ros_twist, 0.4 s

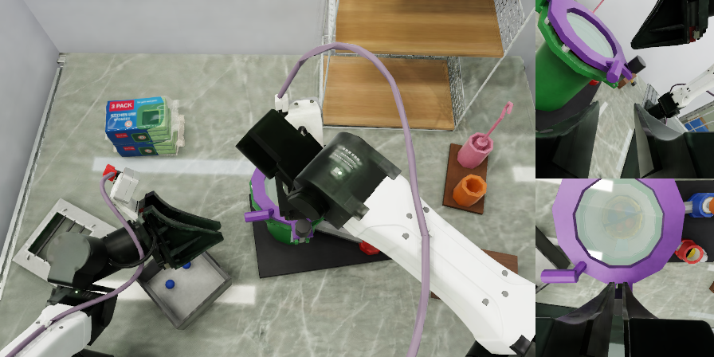R 270 -24 237, 48 7 -87, 18 -98 2, 9. L 229 115 206, 46 -88 9, -65 -27 71, 34. Camera 6 -4 869, 43 5 -90, 5 -100 -3

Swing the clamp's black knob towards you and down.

right_twist: {linear: {x: -0.055, y: -0.008, z: -0.032}, angular: {x: 0.03, y: -0.03, z: -0.01}}
right_gripper: {position: 0.009}
left_twist: {linear: {x: 0.000, y: 0.000, z: 0.000}, angular: {x: 0.00, y: 0.00, z: 0.00}}
left_gripper: {position: 0.034}
